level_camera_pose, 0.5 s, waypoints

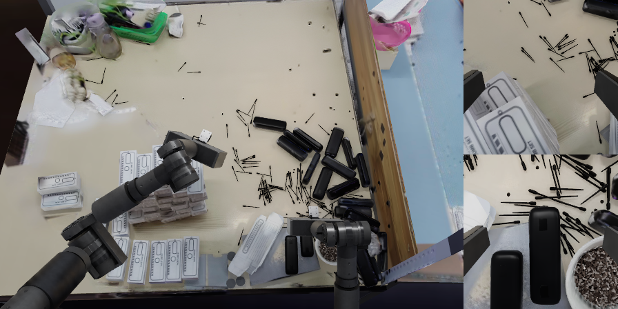R 220 1243 402, 1 92 39, 100 0 -3, 80. L -86 1085 578, 22 86 46, 90 1 -44, 80. Camera 1354, -1 89 46, 100 1 0
R555811351501592539600500497080 L479771394522586546590501456080

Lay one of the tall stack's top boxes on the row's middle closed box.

L472774375506599512600494494080
